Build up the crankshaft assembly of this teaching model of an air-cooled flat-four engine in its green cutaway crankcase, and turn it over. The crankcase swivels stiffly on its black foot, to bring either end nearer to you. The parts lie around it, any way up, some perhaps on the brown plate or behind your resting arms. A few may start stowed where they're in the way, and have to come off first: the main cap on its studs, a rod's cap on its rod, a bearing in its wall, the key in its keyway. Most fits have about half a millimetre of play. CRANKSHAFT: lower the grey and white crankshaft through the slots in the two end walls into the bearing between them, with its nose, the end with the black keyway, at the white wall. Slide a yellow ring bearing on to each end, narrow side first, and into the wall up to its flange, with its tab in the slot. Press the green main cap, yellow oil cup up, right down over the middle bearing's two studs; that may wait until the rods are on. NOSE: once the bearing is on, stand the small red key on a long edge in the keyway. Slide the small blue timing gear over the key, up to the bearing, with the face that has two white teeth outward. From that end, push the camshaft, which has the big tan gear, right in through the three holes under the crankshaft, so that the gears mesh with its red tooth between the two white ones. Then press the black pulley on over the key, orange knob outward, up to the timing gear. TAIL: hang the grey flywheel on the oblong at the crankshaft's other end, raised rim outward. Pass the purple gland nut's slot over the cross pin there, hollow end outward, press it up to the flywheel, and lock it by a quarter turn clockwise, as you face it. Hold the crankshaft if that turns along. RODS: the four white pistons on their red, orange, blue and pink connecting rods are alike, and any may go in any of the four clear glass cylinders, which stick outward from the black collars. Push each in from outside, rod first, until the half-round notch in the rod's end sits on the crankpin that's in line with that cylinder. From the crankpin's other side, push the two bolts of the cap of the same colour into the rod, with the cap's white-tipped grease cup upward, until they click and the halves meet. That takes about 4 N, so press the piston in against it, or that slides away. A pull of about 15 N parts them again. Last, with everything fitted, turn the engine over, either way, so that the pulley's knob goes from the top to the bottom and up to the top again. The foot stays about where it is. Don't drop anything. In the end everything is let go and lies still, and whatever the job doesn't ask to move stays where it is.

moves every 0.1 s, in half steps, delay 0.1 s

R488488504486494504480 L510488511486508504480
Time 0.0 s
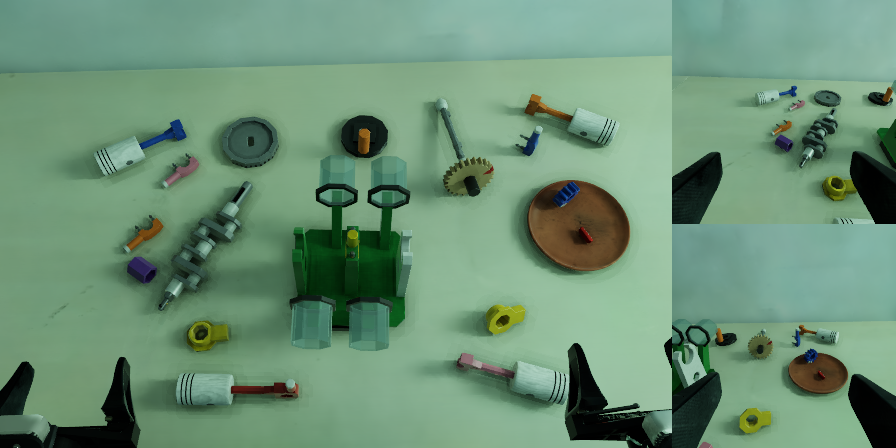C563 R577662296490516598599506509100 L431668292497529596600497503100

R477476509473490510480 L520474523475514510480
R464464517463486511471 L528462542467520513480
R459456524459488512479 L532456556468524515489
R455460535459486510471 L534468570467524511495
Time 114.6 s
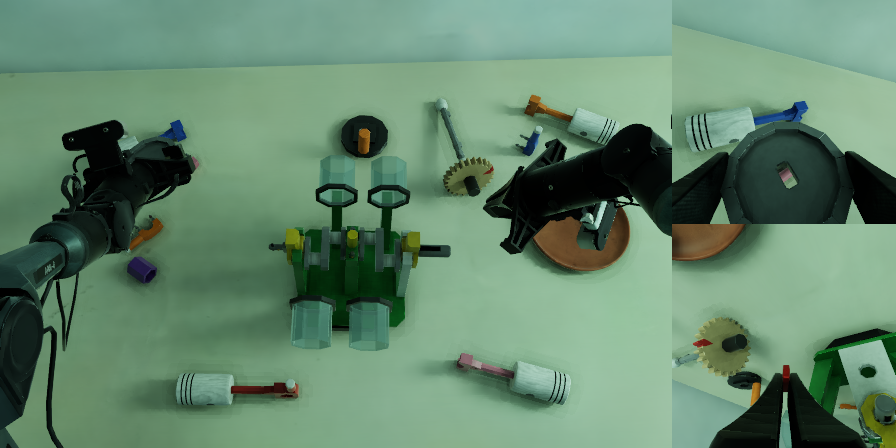C563 R551686348454586522456499410004 L432694372498563578596481518088

R439464458499464496497 L459494470471494492490
R448466463499468496497 L467490479475496494490
R447466457499466496497 L483484478478496489490
R444466451501464496497 L495480477477496483490
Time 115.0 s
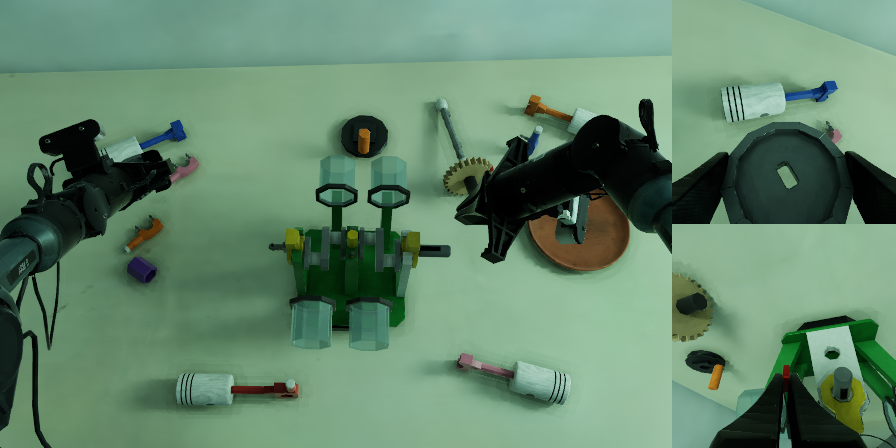C563 R541681343452587513472499404004 L427695367498575566595480526088

R456470458501470496497 L501480480481496482490
R457488456501470496497 L515478476484492476490
R459504455501470496497 L528478470486488470490
R475506467501478496497 L540478466485484464490
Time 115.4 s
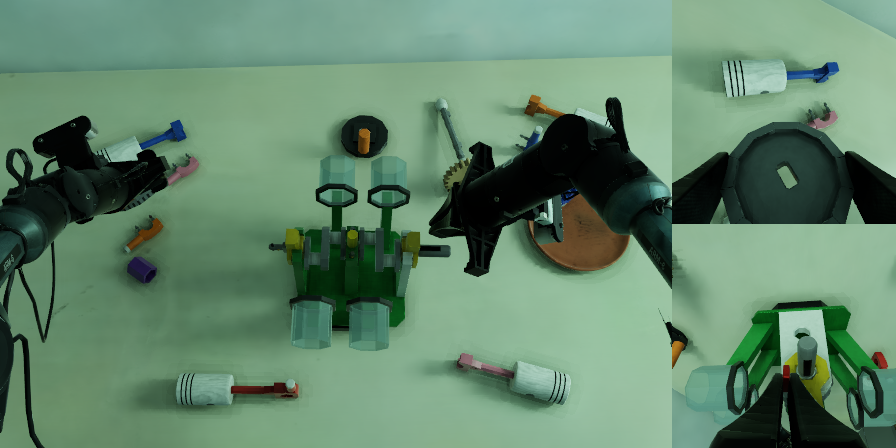C563 R532678336451587505489500401004 L429694362506583556591473531088

R493504477499488496497 L548476467486480462490
R502502486497494496497 L552476468486478460490
R509502491 L556480466486476460490
R507500491 L561484463486476460490
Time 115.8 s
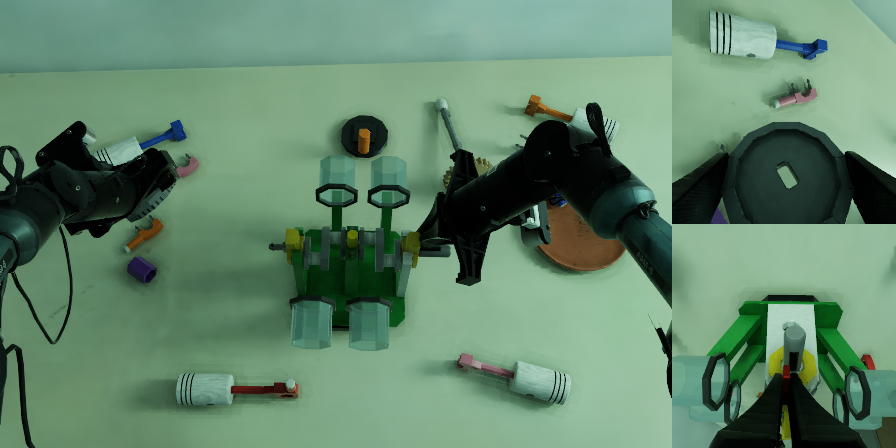C563 R529679334452588503496501400004 L436691357517585550580459543088

R507500491 L563488459486474462490
R505500493 L561488459486472462490
R503498495 L559488461484472462490
R504498497 L557486461484472462490
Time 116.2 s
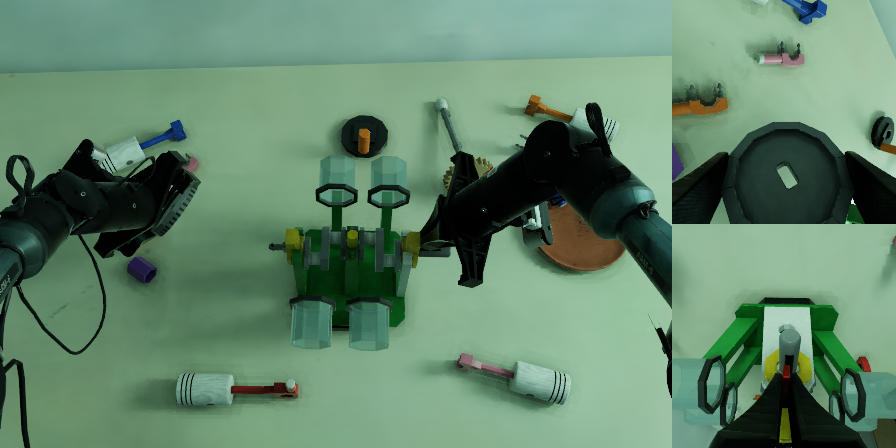C563 R529679333453588501497500400004 L446690351528584547563448557088

L557488461484472462490
L557488459483472464490
L557488459483472464490
L555486460481472464490
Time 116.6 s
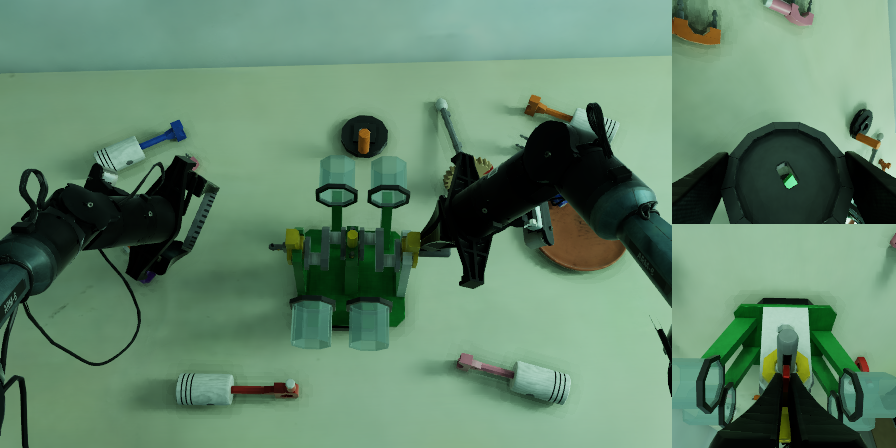C563 R529679333453588501498500400004 L456688346537582544542443571088

L555486460480472462490
L553486462481474464490
L549488463481476468490
L538490470486482474490
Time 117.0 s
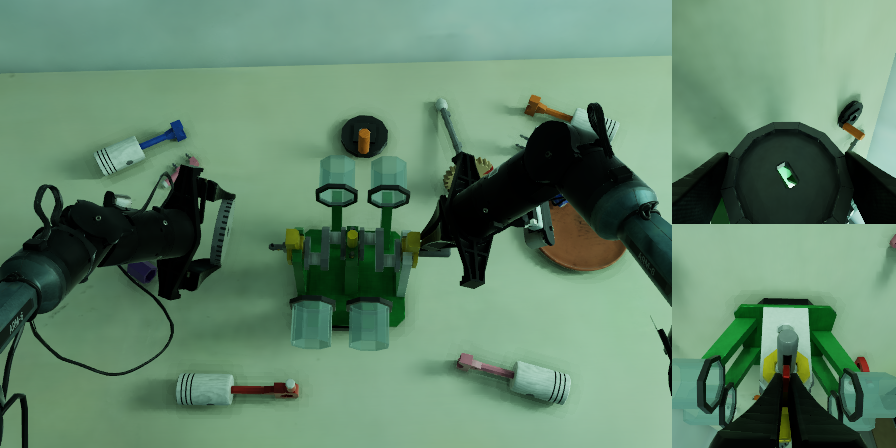C563 R530679333453588501498500400004 L464687340544579543519445581088

L533494477489488481490
L530498484492492487490
L526498486495494491490
L521498489495494493490
